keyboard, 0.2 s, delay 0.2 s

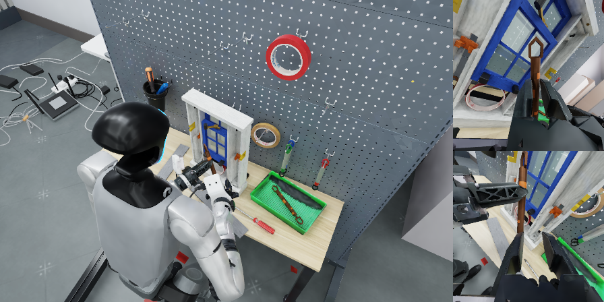R -13 839 555, -2 36 93, 93 -34 16, 29. L -57 816 624, 76 -19 62, 41 -60 -69, 14. Camera 1014, 0 77 64, 100 0 0

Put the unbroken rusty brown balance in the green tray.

R> a5 r3 w1 i1 q1 j1 L> x14
